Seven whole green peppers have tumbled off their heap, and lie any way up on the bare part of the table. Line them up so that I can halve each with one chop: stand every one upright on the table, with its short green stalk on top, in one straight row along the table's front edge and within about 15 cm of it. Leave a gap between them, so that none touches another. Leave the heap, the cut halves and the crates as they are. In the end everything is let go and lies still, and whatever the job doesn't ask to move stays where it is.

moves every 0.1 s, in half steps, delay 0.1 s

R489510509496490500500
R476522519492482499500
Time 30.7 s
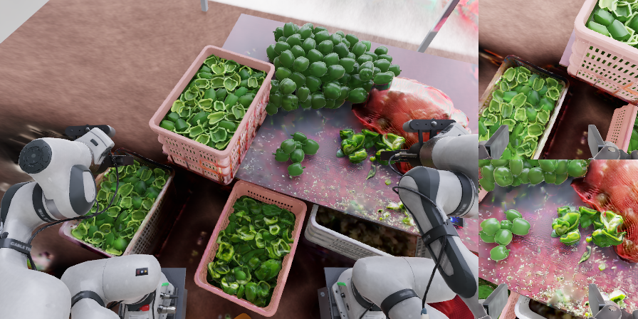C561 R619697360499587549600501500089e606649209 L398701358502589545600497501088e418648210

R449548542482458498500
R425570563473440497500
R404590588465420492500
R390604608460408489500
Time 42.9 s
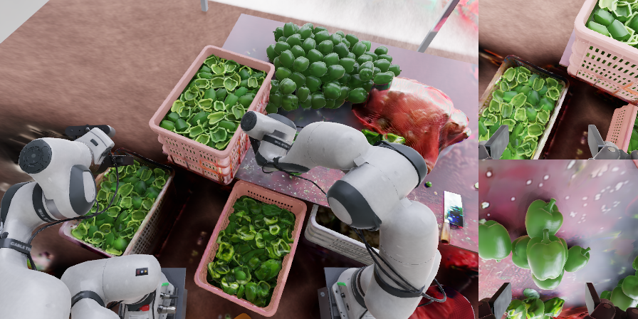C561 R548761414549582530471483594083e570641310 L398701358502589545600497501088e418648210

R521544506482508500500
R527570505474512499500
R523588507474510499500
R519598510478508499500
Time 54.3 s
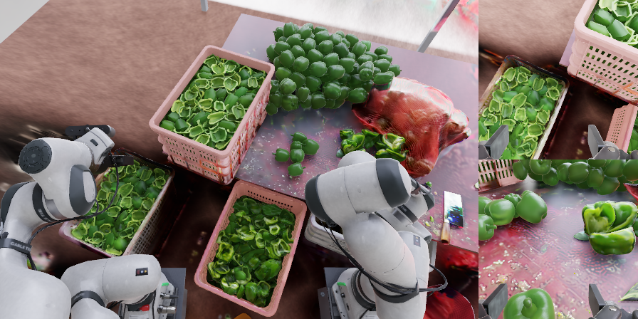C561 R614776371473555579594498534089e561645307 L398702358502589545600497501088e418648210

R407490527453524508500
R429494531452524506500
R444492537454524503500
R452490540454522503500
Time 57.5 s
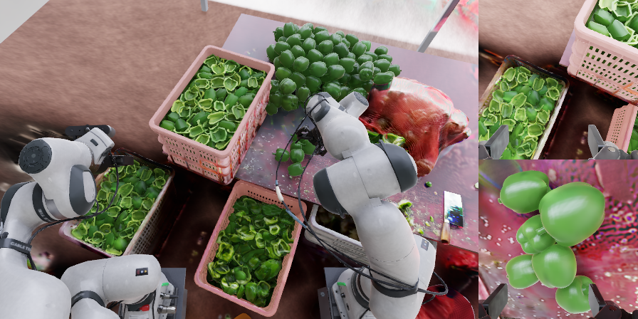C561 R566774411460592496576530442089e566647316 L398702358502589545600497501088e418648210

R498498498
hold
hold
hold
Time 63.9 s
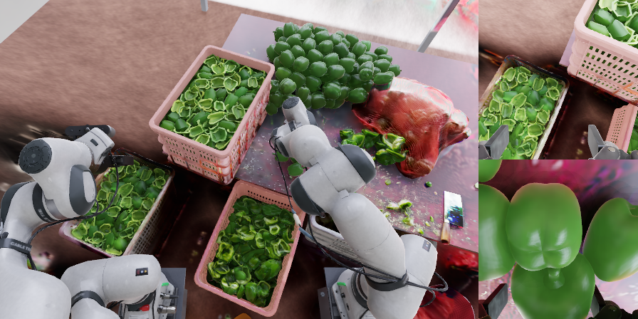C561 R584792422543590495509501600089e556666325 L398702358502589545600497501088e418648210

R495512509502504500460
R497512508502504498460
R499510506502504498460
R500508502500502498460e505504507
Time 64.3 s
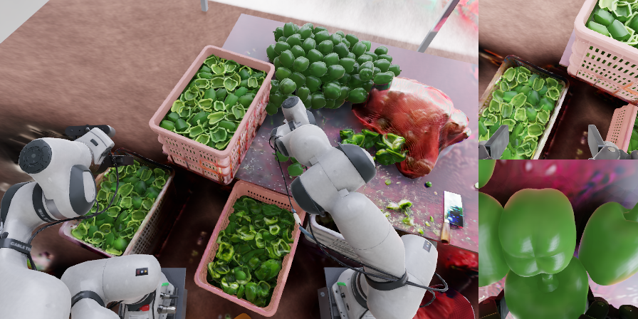C561 R583793422543590495511501599073e556667325 L398702358502589545600497501088e418648210

R502506502500500498460
R502506502500500498460
R502496502500500498460
R502484502
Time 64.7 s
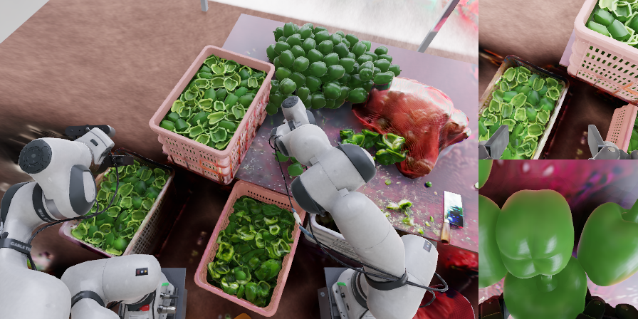C561 R583793423542590495512500599070e556667325 L398702358502589545600497501088e418648210

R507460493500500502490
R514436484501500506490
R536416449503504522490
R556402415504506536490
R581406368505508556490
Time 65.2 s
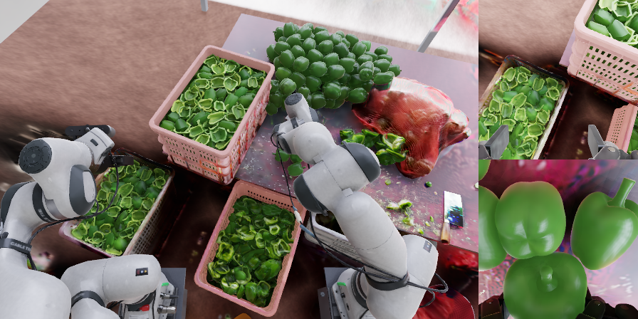C561 R586786423538592497514498599070e562659323 L398702358502589545600497501088e418648210

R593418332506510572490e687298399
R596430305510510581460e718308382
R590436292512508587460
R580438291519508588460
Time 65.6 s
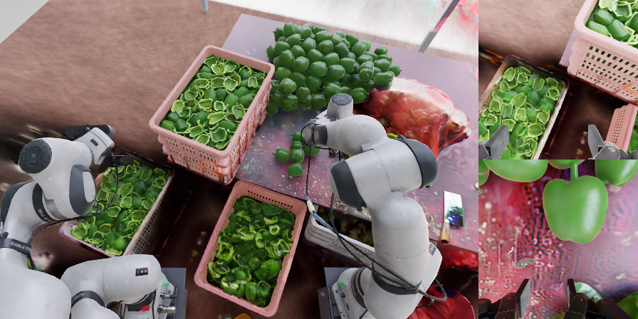C561 R603779408511599498523500597040e578642317 L398702358502589545600497501088e418648210

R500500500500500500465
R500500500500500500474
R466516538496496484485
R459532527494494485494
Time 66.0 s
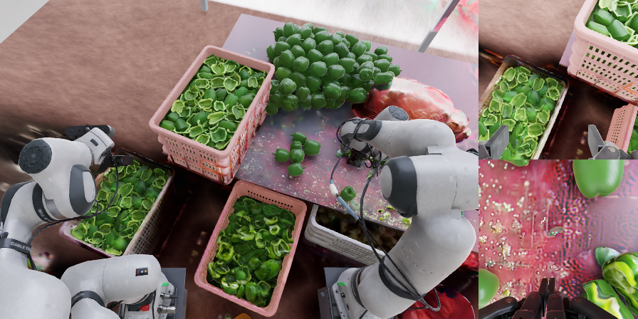C561 R613773396489599503528500596003e596630307 L398702358502589545600497501088e418648210

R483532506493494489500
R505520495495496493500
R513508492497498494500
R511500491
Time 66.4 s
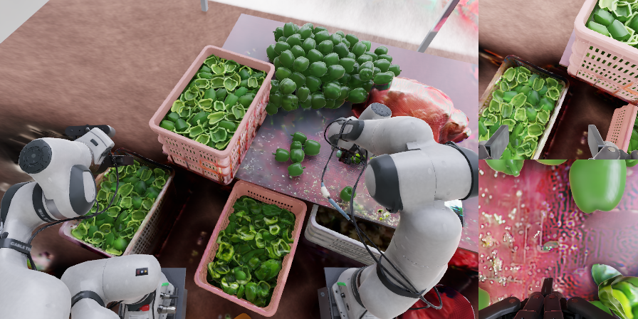C561 R608777399494600501527501596000e591634312 L398702358502589545600497501088e418648210

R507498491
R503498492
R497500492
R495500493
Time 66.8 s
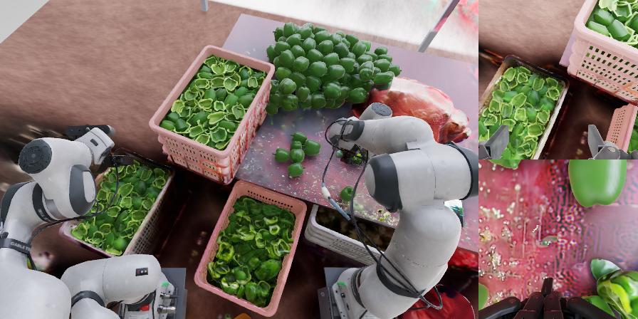C561 R610777399495600500526501597000e591634312 L398702358502589545600497501088e418648210

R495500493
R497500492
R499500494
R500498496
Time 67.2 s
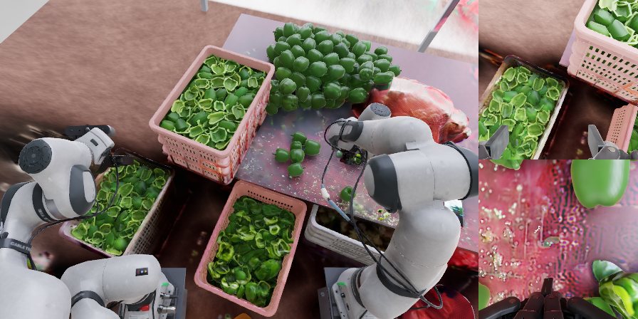C561 R609777398495600500526501597000e591634312 L398702358502589545600497501088e418648210

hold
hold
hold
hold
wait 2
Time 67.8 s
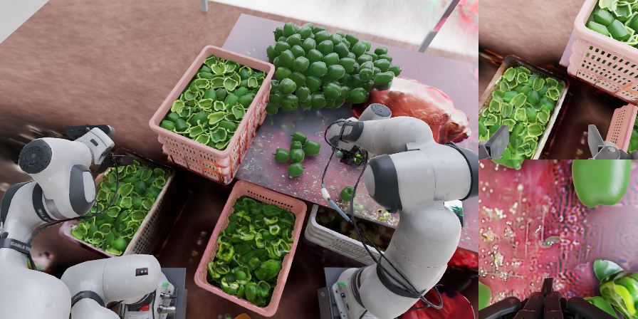C561 R610777398495600500526501597000e591634311 L398702358502589545600497501088e418648210

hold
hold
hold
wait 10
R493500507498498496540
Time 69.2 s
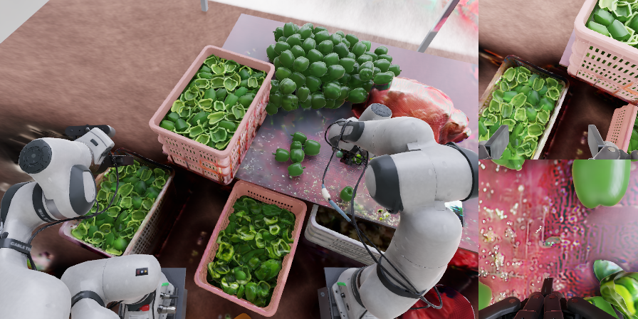C561 R609777398495600500526501597000e591633311 L398702358502589545600497501088e418648210

R487500512497498492540
R460496535495496478540
R435494560492492467540
R407492585488490453540
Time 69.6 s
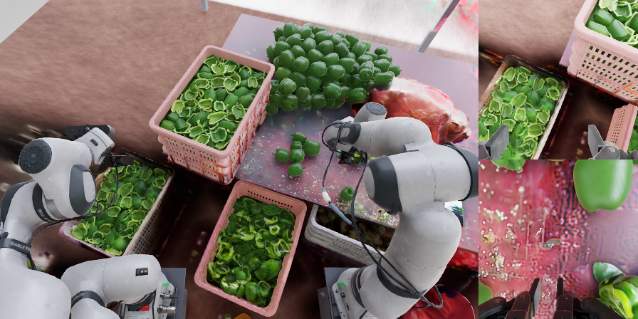C561 R607776399500600499524501597027e589634311 L398702358502589545600497501088e418648210

R389494604485488441540
R394498611486488435540
R403502616488488433538
R429508601491490441529e387624564
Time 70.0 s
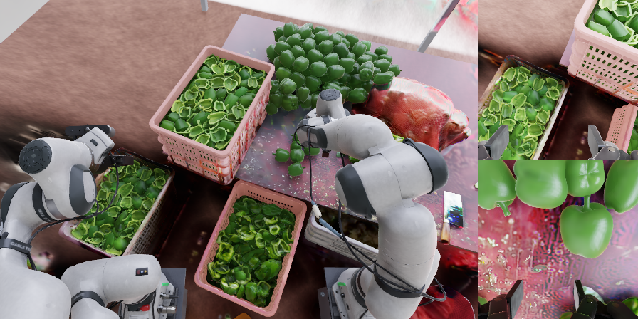C561 R586772412527596495516500599069e573642314 L398702358502589545600497501088e418648210

R450508587492492451519e412616559
R479510561494496466510
R495510541493500479500
R503508524494502487500
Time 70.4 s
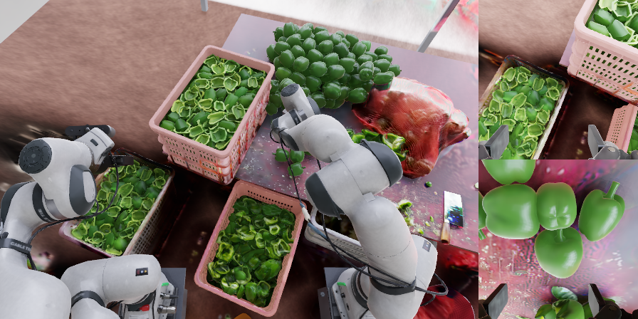C561 R579772421544590496512499599089e562653319 L398702358502589545600497501088e418648210

R506506513495502493500
R505504507495502495500
R502506504495502495500
R500506502495502495500
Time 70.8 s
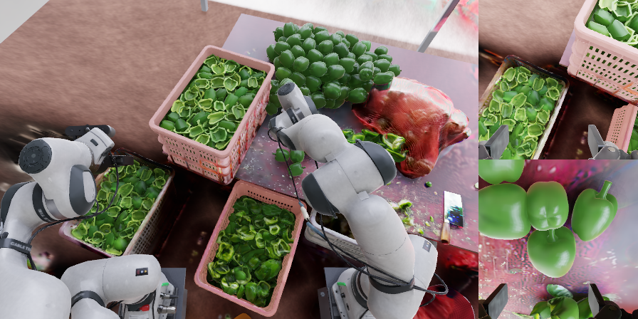C561 R580772423546588496512499599089e561655321 L398702358502589545600497501088e418648210

R498508502
R498508504
R500506502
hold
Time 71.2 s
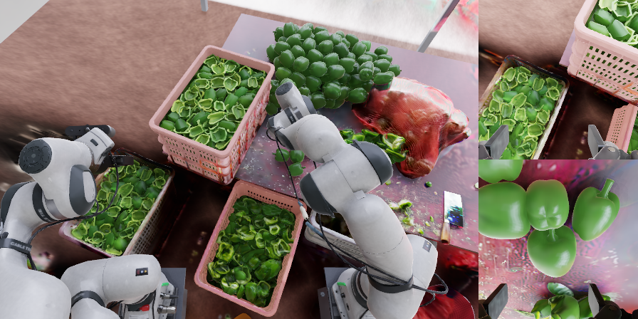C561 R580773423549587494513500599089e560657321 L398702358502589545600497501088e418648210

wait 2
R496498496
R496498496
R496500496
R500514496
R502528496498500504500
R505556495499500506500
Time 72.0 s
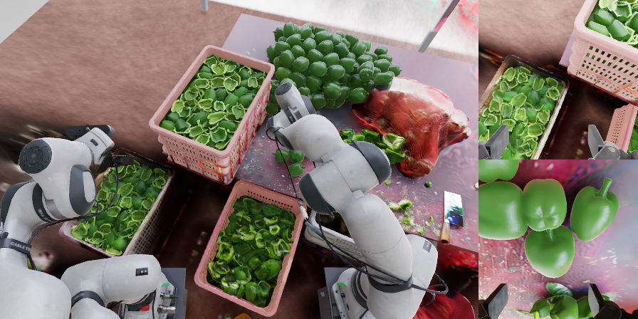C561 R580773423549587494513500599089e560659323 L398702358502589545600497501088e418648210

R511580495501500506500
R512596499503498506500
R512602501
R508588501
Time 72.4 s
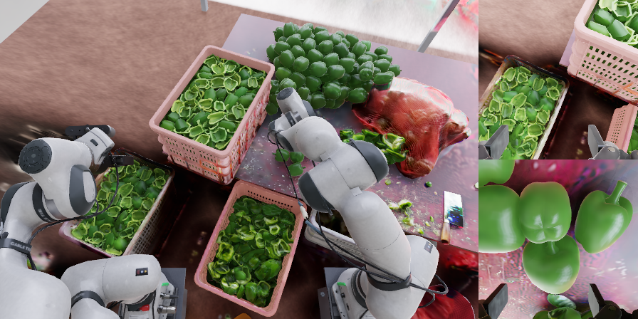C561 R582782422548588493513501599089e560661324 L398702358502589545600497501088e418648210

R506572503
R502546504
R499526506
R497514508
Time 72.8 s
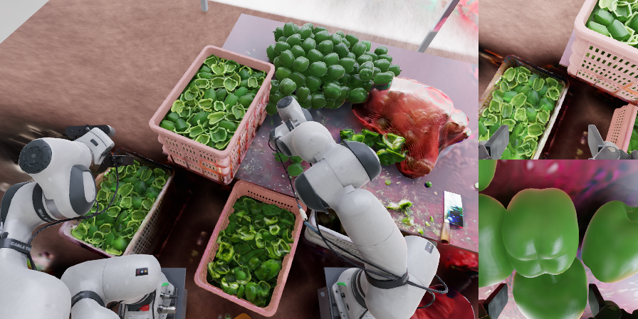C561 R583792421548587493512502599089e559666327 L398702358502589545600497501088e418648210

R495510509
R497510508
R497510506
R498510504502500504460
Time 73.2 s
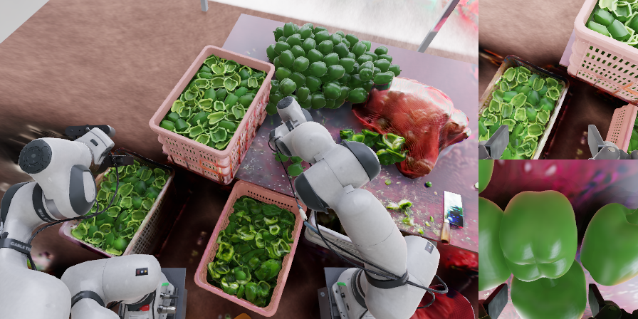C561 R583792422547588494512501599089e559666327 L398702358502589545600497501088e418648210

R500508502500500502460
R502508500500500502460
R502504498500498500460
R502504498500498500460
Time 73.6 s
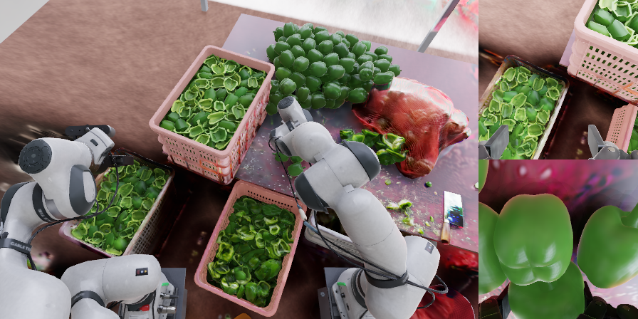C561 R582793423546588494513500599072e559666327 L398702358502589545600497501088e418648210

R502504498500498500460
R502492500500498500460
R502478500
R509448491500500504490
R514420484501500508490e535426474
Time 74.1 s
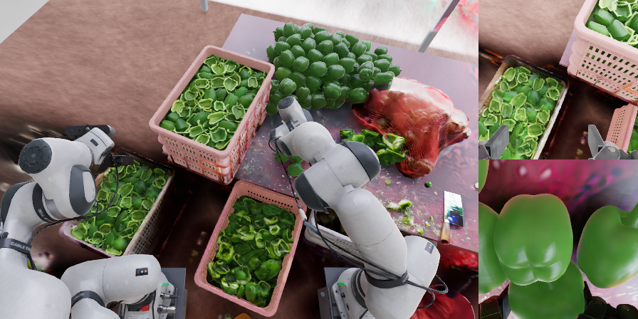C561 R583792423546588494513500599072e559665327 L398702358502589545600497501088e418648210

R541400451503502526490e573374451
R565390418503504542490
R596406376505506560490
R610424342507508576490
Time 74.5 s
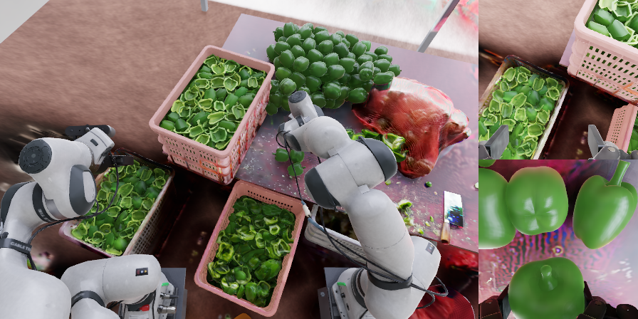C561 R588783421537593496516498599072e567655324 L398702358502589545600497501088e418648210

R613450317510508583490
R608466306514506587490
R597474313518506584490
R560474360517502562490
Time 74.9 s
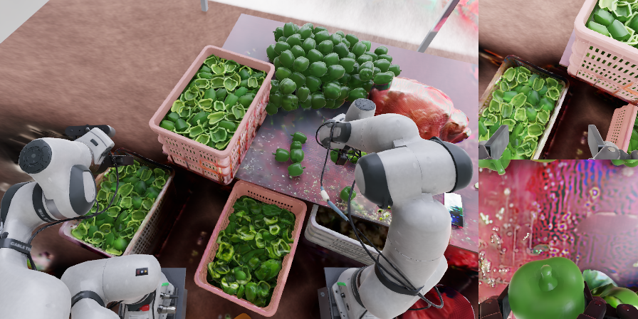C561 R611779397493600499525502597072e592635313 L398702358502589545600497501088e418648210

R559472370521502560490
R558478374524502564490
R566484361525504576490
R566492363528506579490
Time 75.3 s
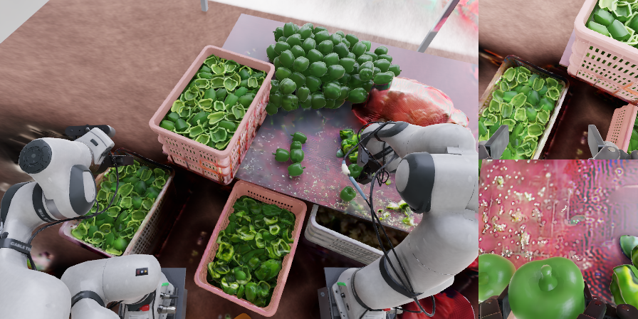C561 R622779380467594508528502596072e606630306 L398702358502589545600497501088e418648210

R562496374532508581490
R535506403530508569490
R513520426527506559490e611546535
R489528461519500540490e609540515
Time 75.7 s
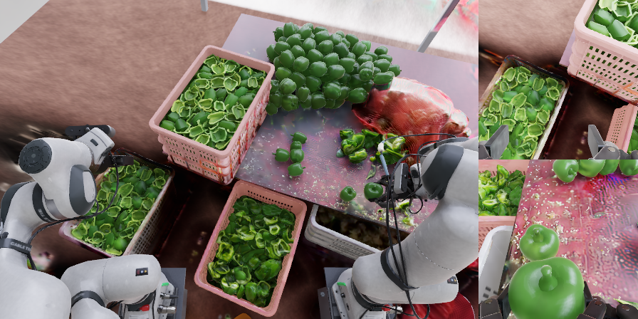C561 R632779360436573522535502594072e620631306 L398702358502589545600497501088e418648210

R472524487514498531490e608532493
R470510504511496523490e581522484
R481500506508494513490
R492494503505494505490
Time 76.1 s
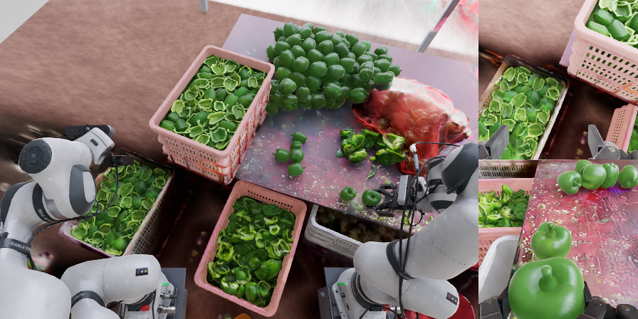C561 R630784357426562528537502593072e632636307 L398702358502589545600497501088e418648210

R494494501504492502490
R494494497502492500490
R495494495502492500490
R499494492502494500490
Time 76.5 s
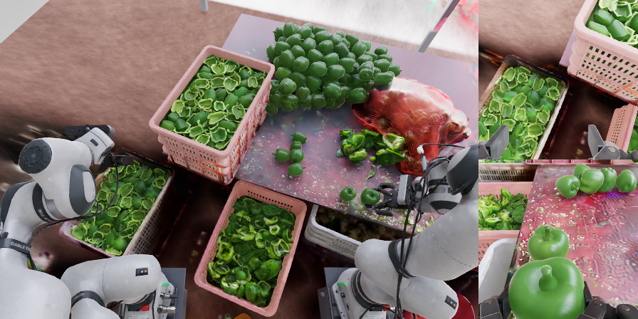C561 R629784358425560528536501593072e635636306 L398701358502589545600497501088e418648210

R499494492
R499494494
R498494496
R498494498
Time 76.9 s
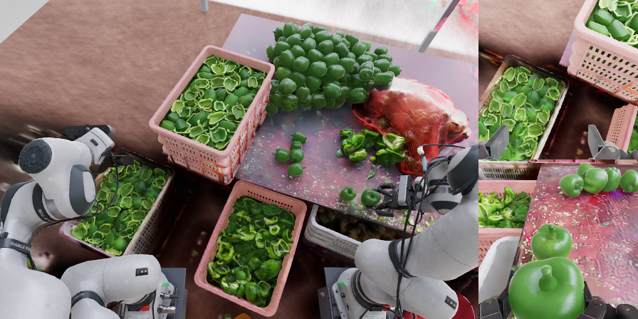C561 R630784357425561527534500594072e635636306 L398701358502589545600497501088e418648210

R496494500
R496494500
R496494500
R498494500
R498494500
R498496500
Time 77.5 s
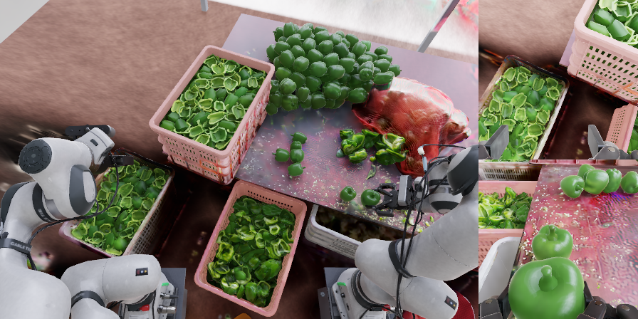C561 R629784357425560527534500594072e635636306 L398701358502589545600497501088e418648210

hold
hold
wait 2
R500506498
R500512498
